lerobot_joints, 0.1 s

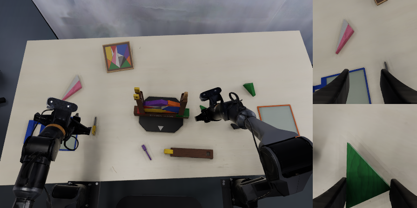R joints 15 98 -42 2 24 -4, 301 -218 45, 27 7 -96, 28 -96 1, 47. L joints -2 52 -39 9 43 9, 249 292 227, 66 8 -75, -23 -93 -30, 33. Camera 7 6 907, 37 0 -93, -3 -100 -1
{"right_j1.pos": 15.4, "right_j2.pos": 97.9, "right_j3.pos": -42.0, "right_j4.pos": 1.5, "right_j5.pos": 23.5, "right_j6.pos": -3.7, "right_grip.pos": 47, "left_j1.pos": -1.8, "left_j2.pos": 52.3, "left_j3.pos": -39.2, "left_j4.pos": 9.3, "left_j5.pos": 43.0, "left_j6.pos": 8.7, "left_grip.pos": 33}

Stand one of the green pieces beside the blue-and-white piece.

{"right_j1.pos": 19.5, "right_j2.pos": 85.7, "right_j3.pos": -34.1, "right_j4.pos": -2.7, "right_j5.pos": 23.1, "right_j6.pos": -9.8, "right_grip.pos": 2, "left_j1.pos": -3.5, "left_j2.pos": 56.7, "left_j3.pos": -35.8, "left_j4.pos": 18.8, "left_j5.pos": 30.8, "left_j6.pos": 19.6, "left_grip.pos": 34}
